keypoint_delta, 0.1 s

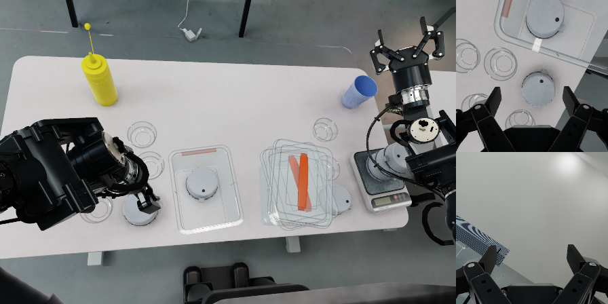R 505 490 543, -19 -24 95, 82 -57 3, 87. L -67 697 178, 23 96 13, 49 0 -87, 87. Camera 851, 16 92 35, 99 -17 0

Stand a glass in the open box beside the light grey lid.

L463505493498500488507500503
